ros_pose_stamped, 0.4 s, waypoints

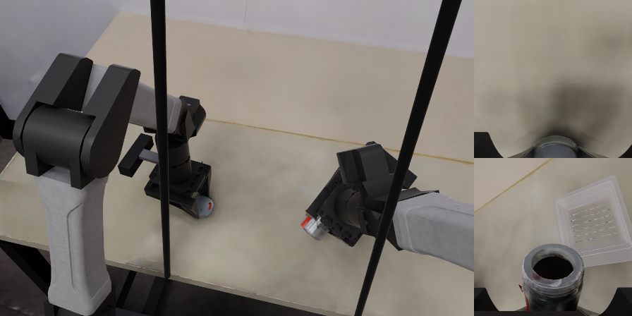R 291 -62 82, 57 21 -79, -27 -86 -43, 44. L 316 176 15, -2 0 -100, 99 -12 -2, 48. Camera -119 2 738, 62 14 -78, 22 -98 0
right_pose: {position: {x: 0.2907, y: -0.0623, z: 0.0817}, orientation: {x: -0.926, y: 0.198, z: -0.271, w: 0.172}}
right_gripper: {position: 0.0442}
left_pose: {position: {x: 0.3159, y: 0.1757, z: 0.0150}, orientation: {x: -0.750, y: -0.662, z: 0.005, w: 0.007}}
left_gripper: {position: 0.0480}

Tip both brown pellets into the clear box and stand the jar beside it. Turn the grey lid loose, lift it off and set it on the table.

right_pose: {position: {x: 0.2936, y: -0.0593, z: 0.0844}, orientation: {x: -0.924, y: 0.202, z: -0.271, w: 0.179}}
right_gripper: {position: 0.0337}
left_pose: {position: {x: 0.3153, y: 0.1766, z: 0.0151}, orientation: {x: -0.749, y: -0.662, z: 0.007, w: 0.007}}
left_gripper: {position: 0.0371}
